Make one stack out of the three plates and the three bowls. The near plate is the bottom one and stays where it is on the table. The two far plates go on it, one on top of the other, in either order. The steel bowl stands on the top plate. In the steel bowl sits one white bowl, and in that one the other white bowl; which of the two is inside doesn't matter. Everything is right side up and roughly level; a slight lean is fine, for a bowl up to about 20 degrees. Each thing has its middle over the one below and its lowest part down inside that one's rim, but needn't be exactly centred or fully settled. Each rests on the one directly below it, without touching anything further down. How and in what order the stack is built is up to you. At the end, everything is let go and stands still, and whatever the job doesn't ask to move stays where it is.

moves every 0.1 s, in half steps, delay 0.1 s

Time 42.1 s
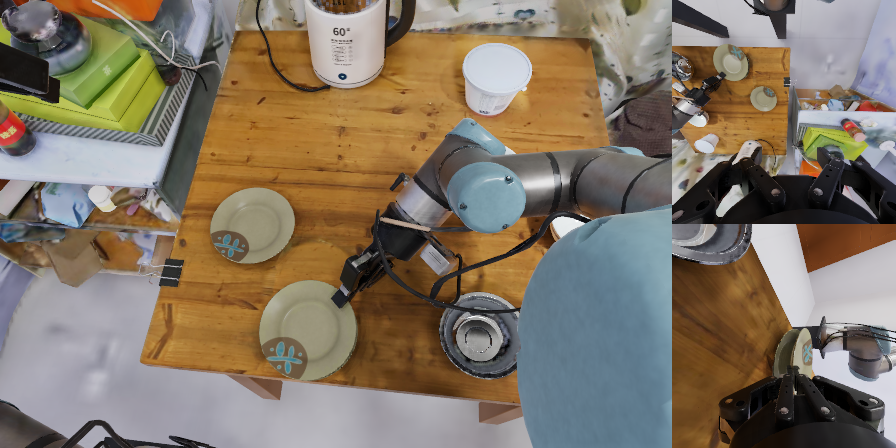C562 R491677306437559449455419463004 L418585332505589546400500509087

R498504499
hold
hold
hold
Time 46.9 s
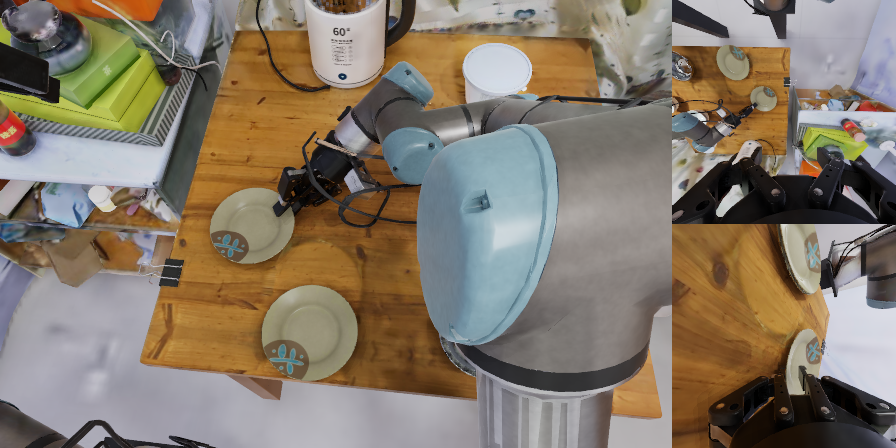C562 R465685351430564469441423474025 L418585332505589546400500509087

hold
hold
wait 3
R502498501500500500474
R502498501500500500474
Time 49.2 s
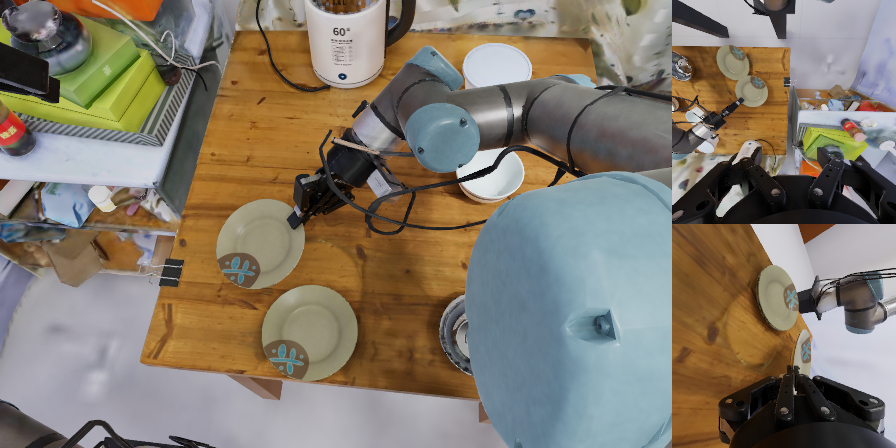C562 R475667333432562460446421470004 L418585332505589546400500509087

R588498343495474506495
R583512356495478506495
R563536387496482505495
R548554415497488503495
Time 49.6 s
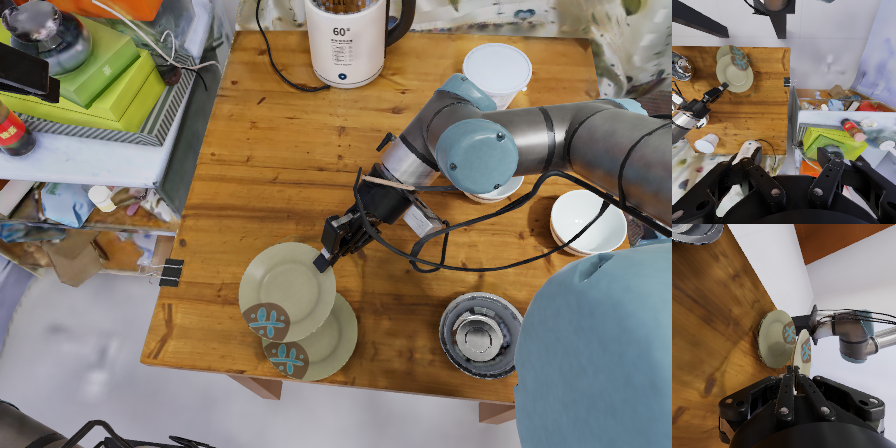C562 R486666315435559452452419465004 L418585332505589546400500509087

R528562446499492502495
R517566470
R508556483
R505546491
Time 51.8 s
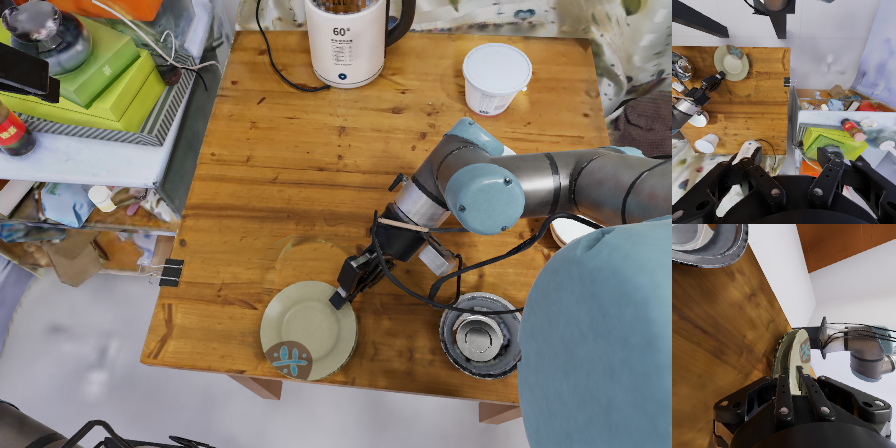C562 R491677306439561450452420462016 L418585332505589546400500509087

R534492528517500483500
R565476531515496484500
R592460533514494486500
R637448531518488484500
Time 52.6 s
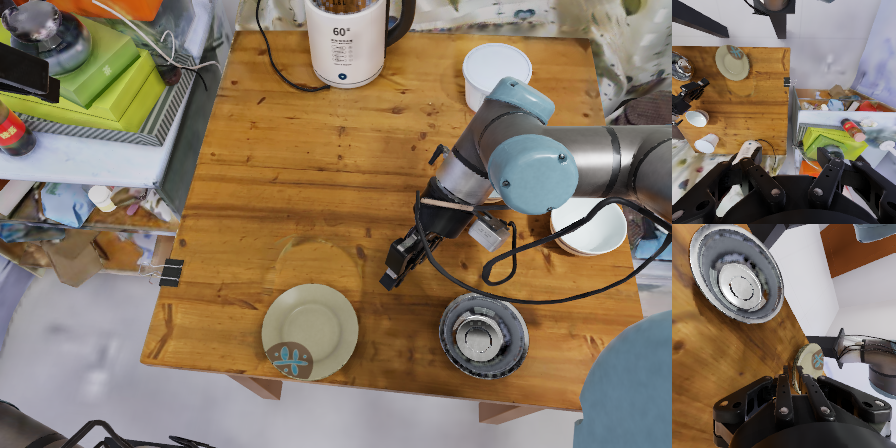C562 R514670312452576456445435448016 L418585332505589546400500509087

R735476489534468468500
R716498481528472471500
R697518476524478476500
R643532476517484483500
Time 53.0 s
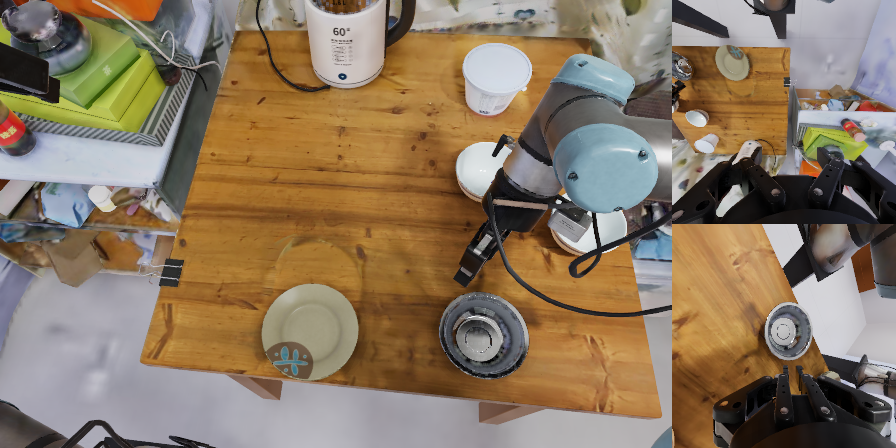C562 R541667311468587462445450433016 L418585332505589546400500509087

R597542478512490489500
R557534484506494492500
R530524491504496495500
R515514494
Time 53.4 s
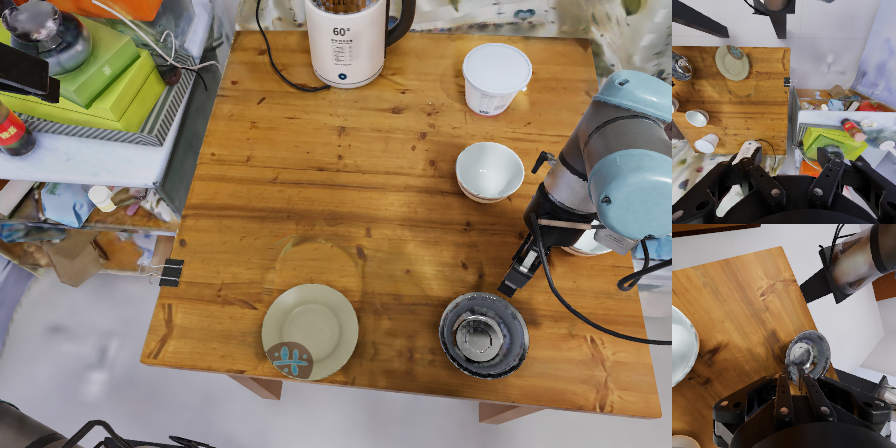C562 R555671309475591466446457427016 L418585332505589546400500509087

R507506498
R504502498
hold
hold
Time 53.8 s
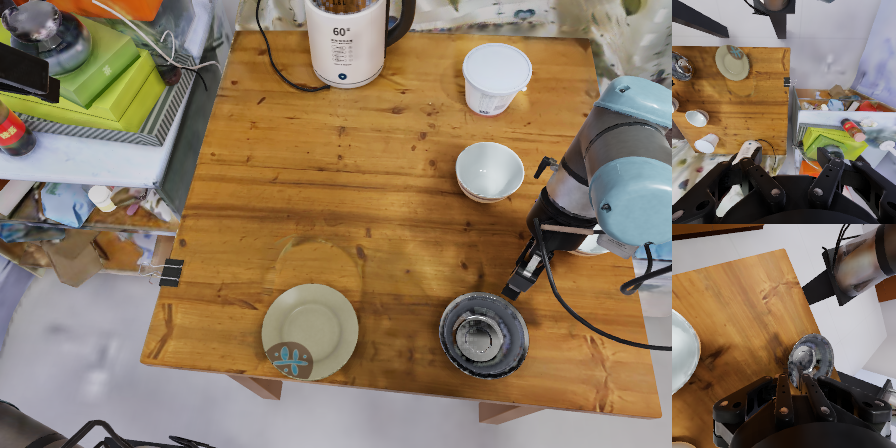C562 R556673308476591466446458427016 L418585332505589546400500509087

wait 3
R497510497500500500518
R494520495500500500518
R490542487500500500518
R484562479499500502518
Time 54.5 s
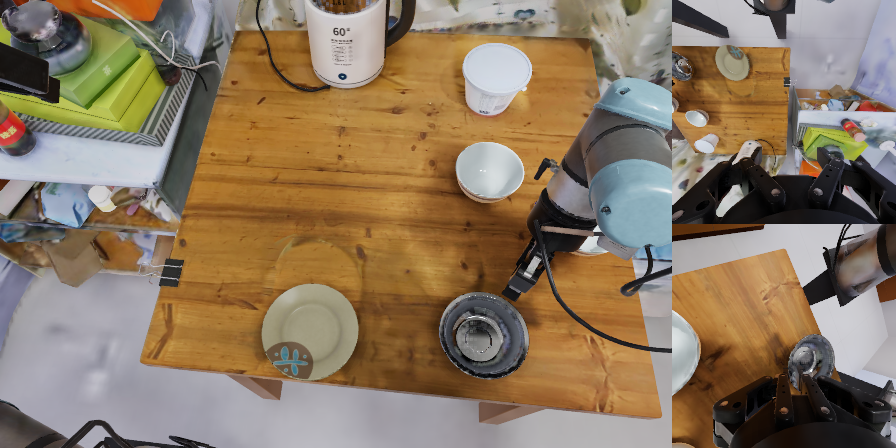C562 R556673308476591466446459426016 L418585332505589546400500509087

R482564478499500502509
R484560479
R487544484
R490528490
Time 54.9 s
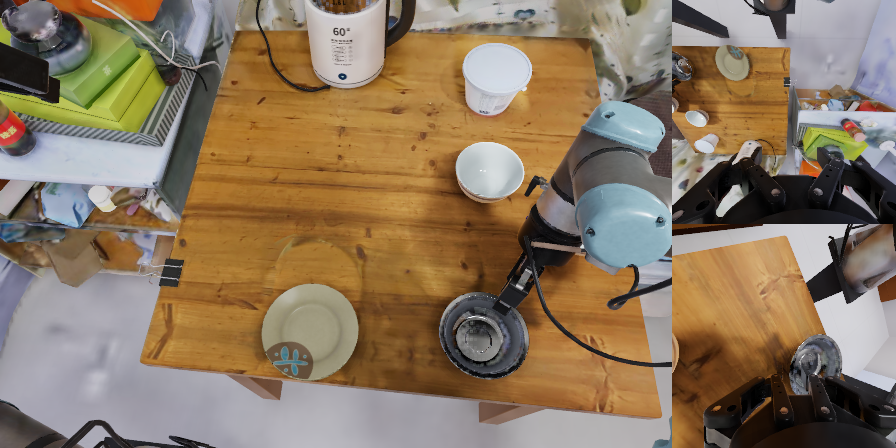C562 R555680306476591466447459426034 L418585332505589546400500509087

R495516493
R495508496
R497504497
hold
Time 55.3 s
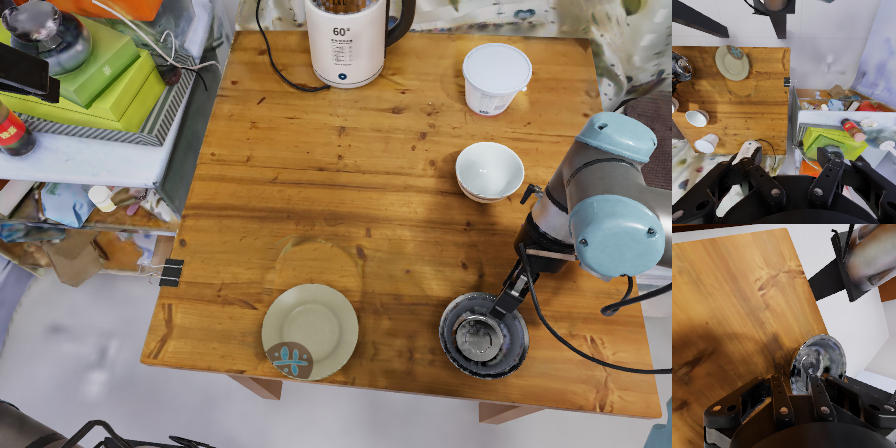C562 R554683305476591466447458426034 L418585332505589546400500509087

hold
hold
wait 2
R502500501500500500466
R502498501500500500466
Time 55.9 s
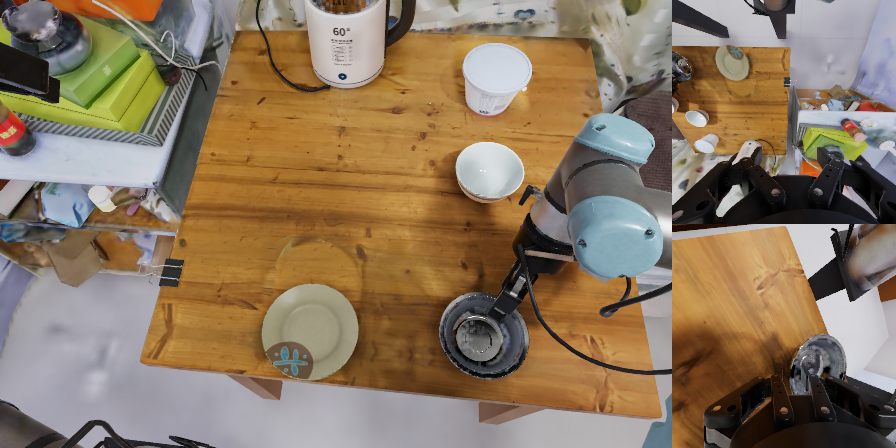C562 R553683304476591466447458427034 L418585332505589546400500509087

R502498501500500500466
hold
R502498501500500500476
R502498501500500500490
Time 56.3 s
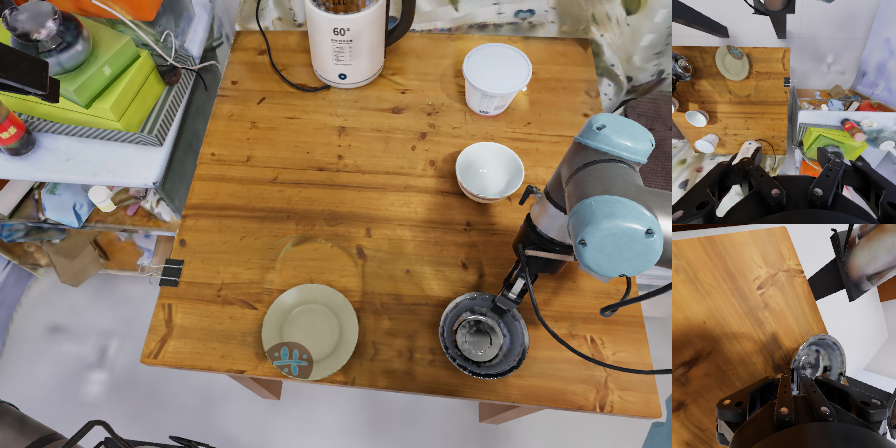C562 R553683304476591466447458427009 L418585332505589546400500509087

R502490501500500500490
R500480500500500500491
R486456502
R470434502
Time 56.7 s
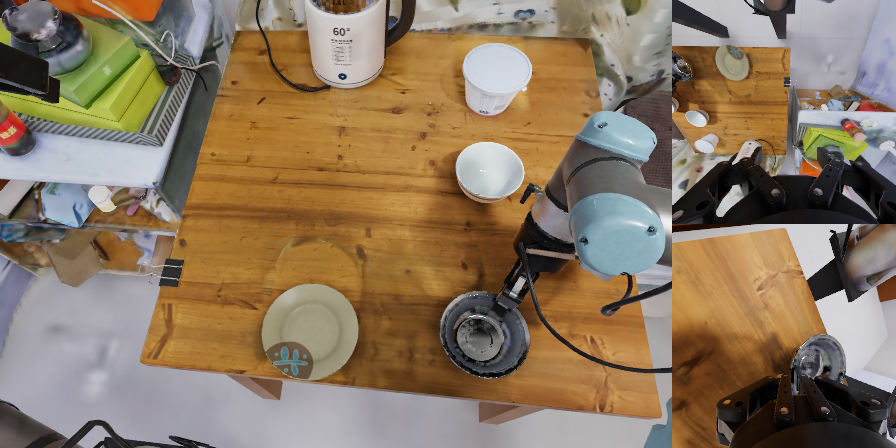C562 R554682305475591466447458427009 L418585332505589546400500509087

R425420504
R384412504
R341418506
R313428506
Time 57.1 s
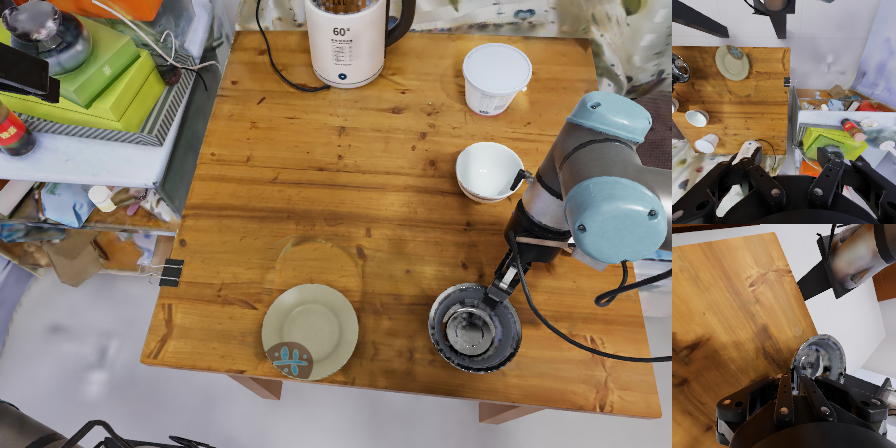C562 R546673305476591466447458427009 L418585332505589546400500509087

R292444507
R280456505
R280474505
R284488503
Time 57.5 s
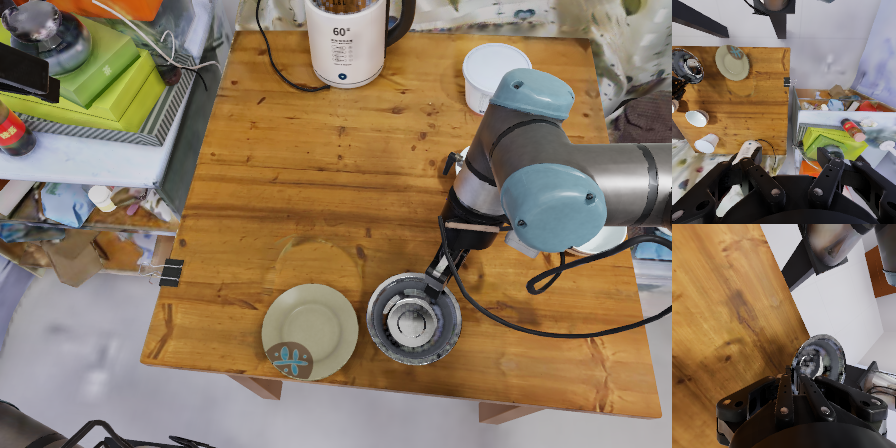C562 R523666307476591466447458427009 L418585332505589546400500509087

R301506504
R317522504
R354546503
R386564501
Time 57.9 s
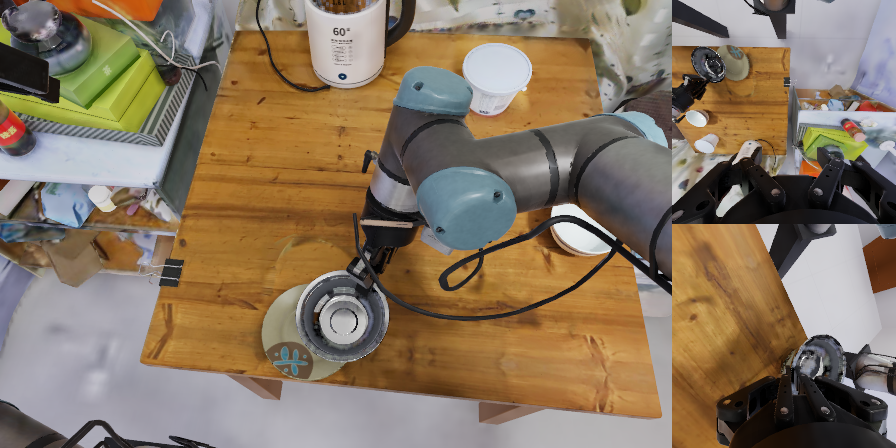C562 R499666307476591466447458427009 L418585332505589546400500509087

R426572499
R454574499
R476562498
R488552496
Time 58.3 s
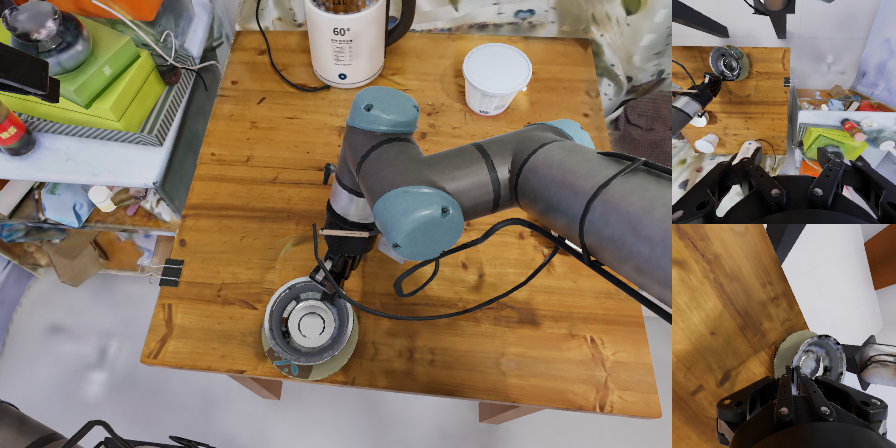C562 R489672308476591466447458427009 L418585332505589546400500509087

R495534496
R498522496
R498512496
R498508496
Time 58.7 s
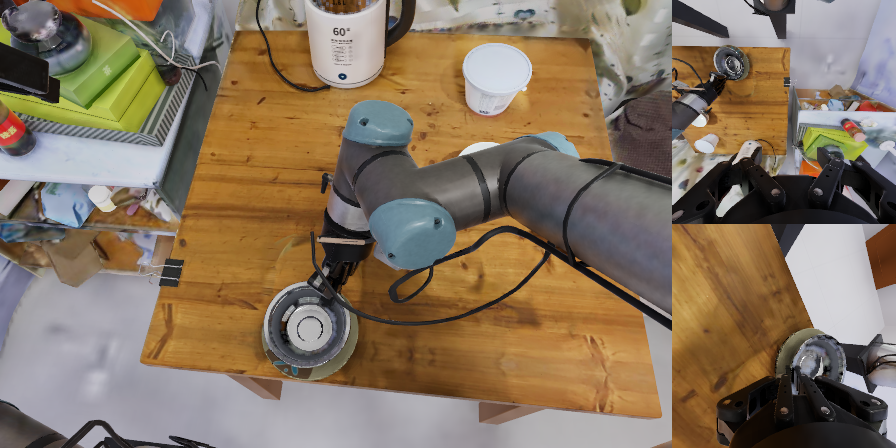C562 R488678308476591466447458427009 L418585332505589546400500509087

R498506496
R498504496
R500504497
hold
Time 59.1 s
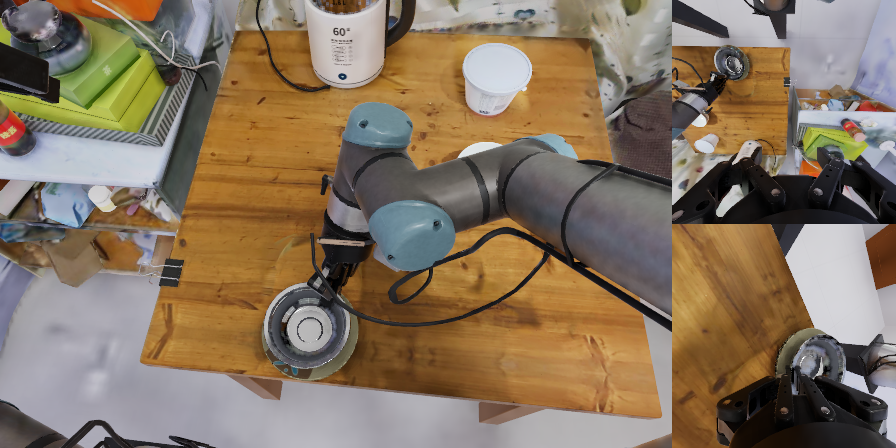C562 R487678308476591466447458427009 L418585332505589546400500509087

hold
hold
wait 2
R500498500501500498514
R500498500501500498511
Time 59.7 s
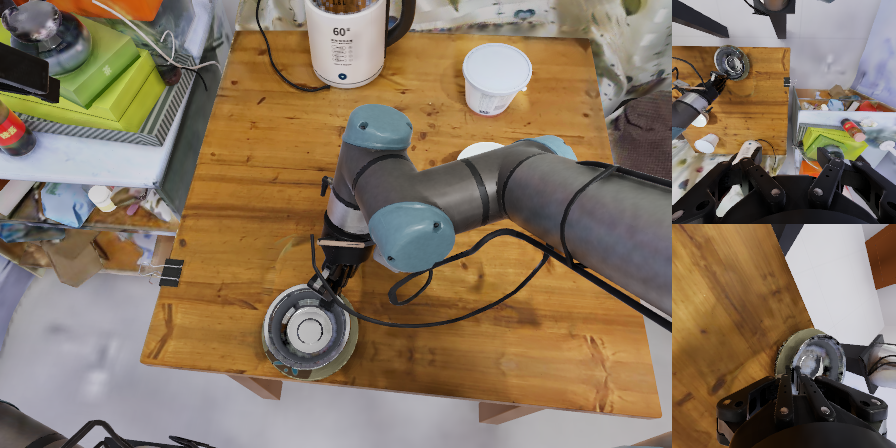C562 R487679307476591466447458427009 L418585332505589546400500509087

R502492504501500498511
R503484505500500500511
R513460518503500500507
R523436529
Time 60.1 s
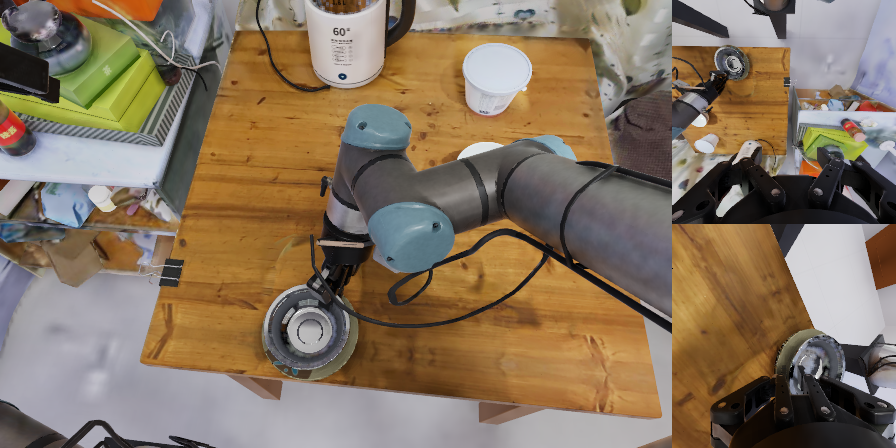C562 R488678307476591466446458427020 L418585332505589546400500509087

R562416557515500491500
R597404581524500483500
R635408604538500472500
R664416619549500465500
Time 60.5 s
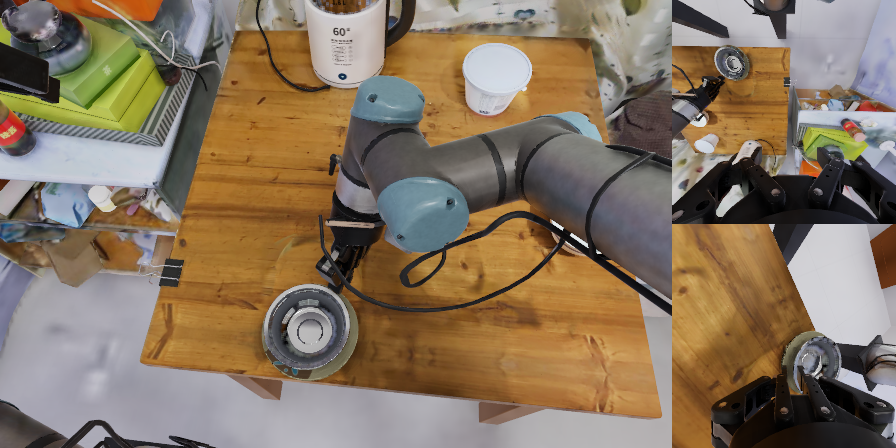C562 R494670313479593470445463425020 L418585332505589546400500509087

R686430629559500458500
R697444635566500453500
R704464636567500452500
R707478638567502452500
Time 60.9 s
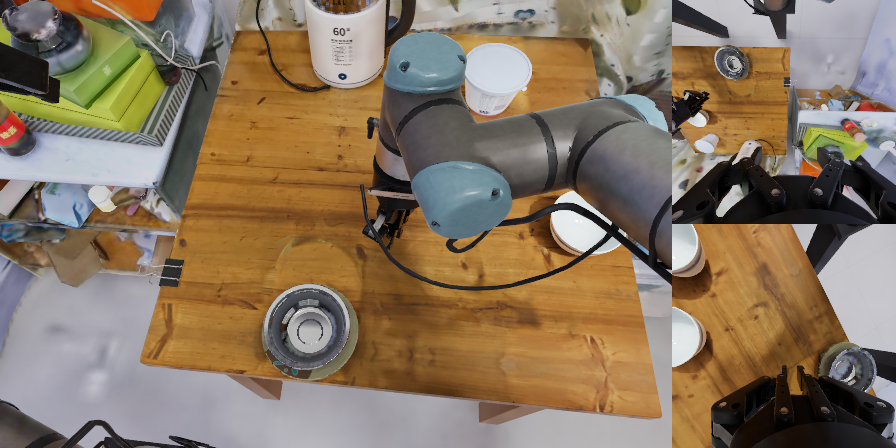C562 R514662328495600493442491419020 L418585332505589546400500509087

R693502627557502458500
R676522616549502465500
R635536588534500474500
R596546562522500482500
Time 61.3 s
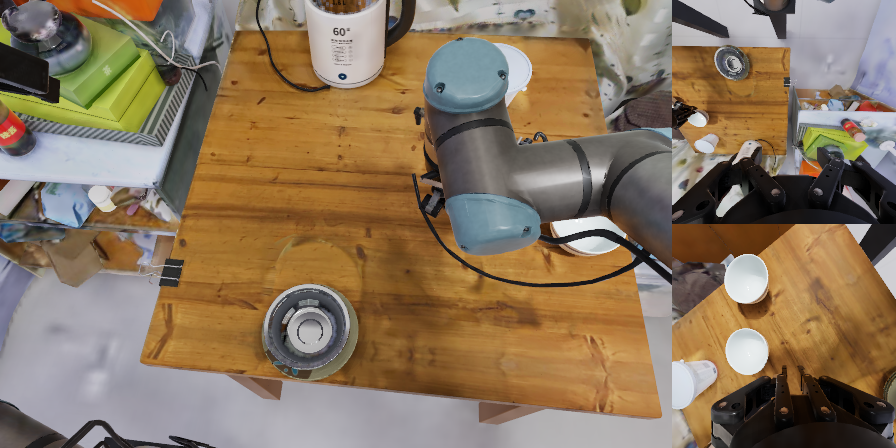C562 R537661344512598518442522421020 L418585332505589546400500509087

R560538538513500490500
R532528521507500495500
R517516511
R509508505
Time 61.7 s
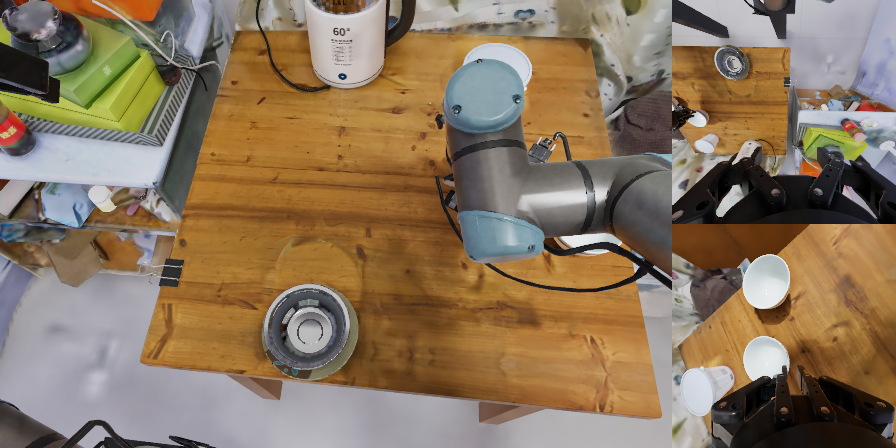C562 R546666350518595525444531423020 L418585332505589546400500509087

R504504501
R503502500
hold
hold
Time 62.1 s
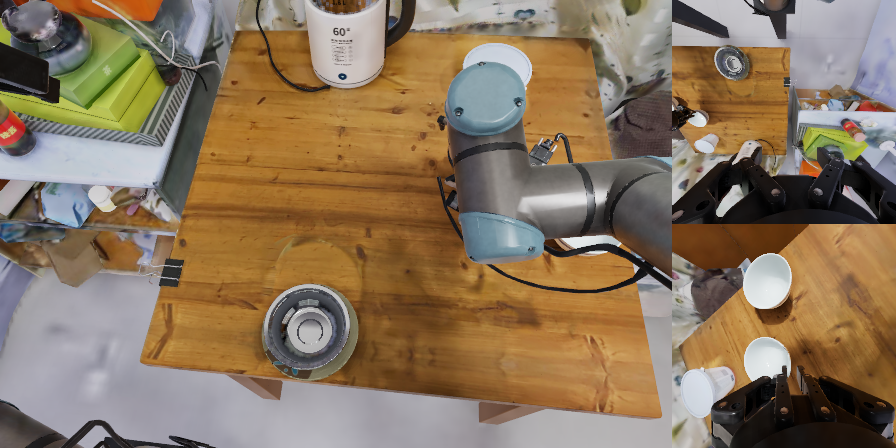C562 R547666350518595525444531423020 L418585332505589546400500509087

hold
R502510504500500500508
R503520505500500500508
R507542513500500500508
R512562517500500500508
R511564519
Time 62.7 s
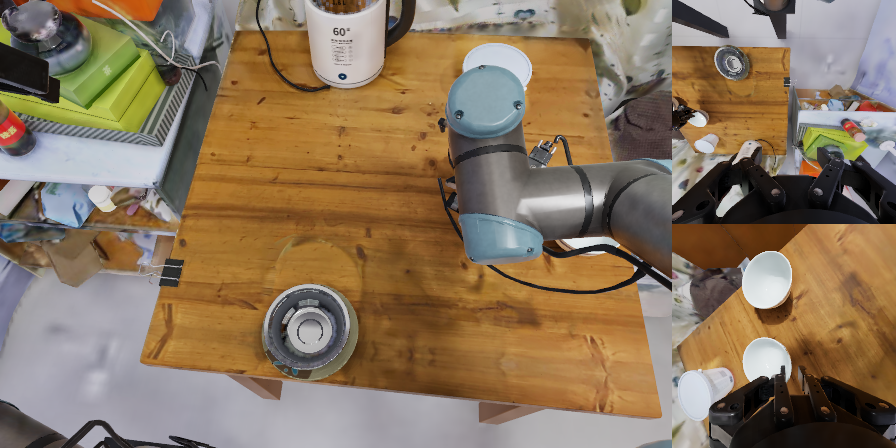C562 R547669351518595525444531423026 L418585332505589546400500509087

R510560516
R507542511
R505528507
R502514504
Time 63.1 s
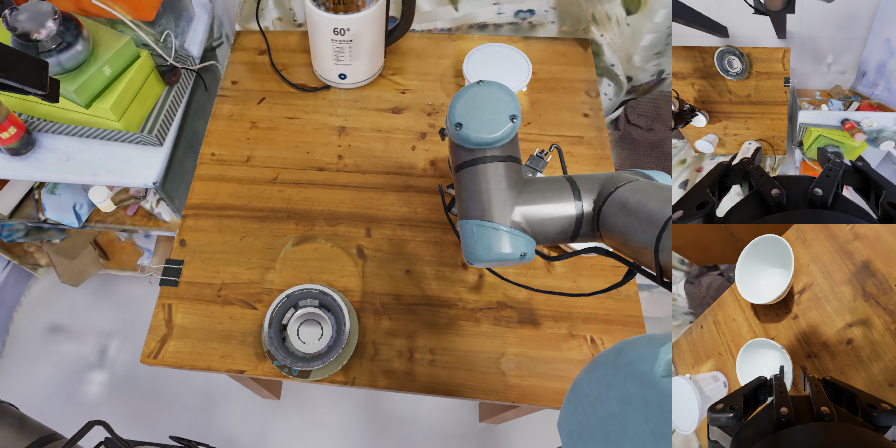C562 R549676353518595525444531423028 L418585332505589546400500509087

R500508503
hold
hold
hold
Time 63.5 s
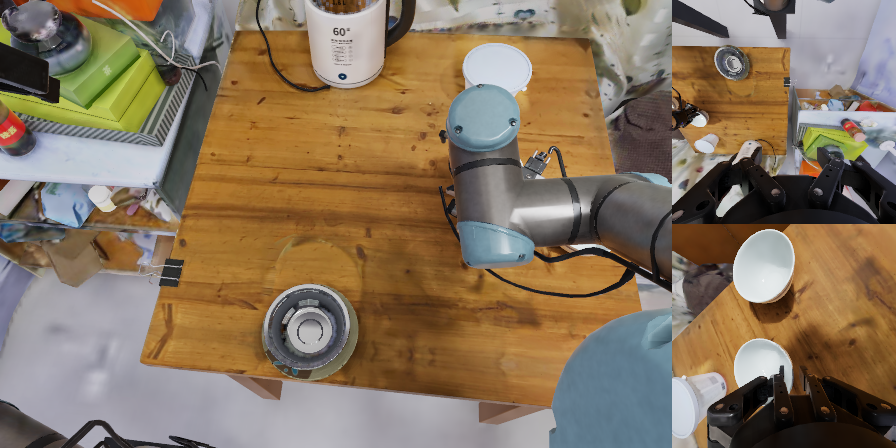C562 R549677353518595525444531423028 L418585332505589546400500509087

hold
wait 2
R500498500500500500472
R500498500500500500472
R500498500500500500472
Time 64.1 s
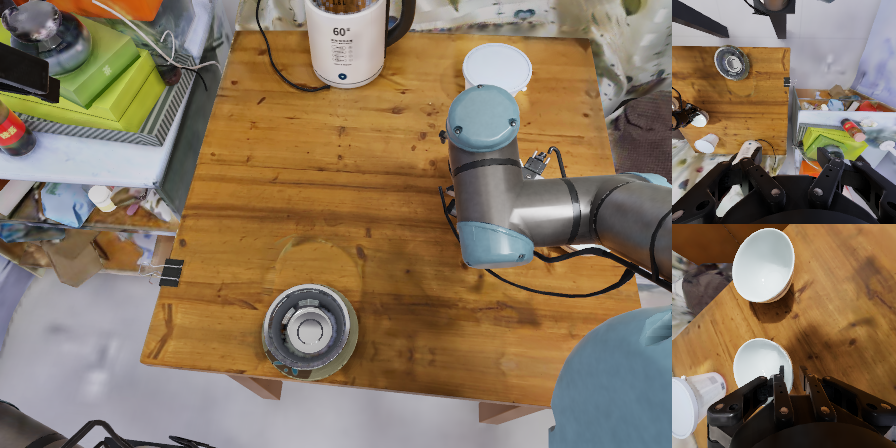C562 R549678353518595525444531423028 L418585332505589546400500509087

hold
R500496500500500500482
R500496500501500498495
R500486500501500498495
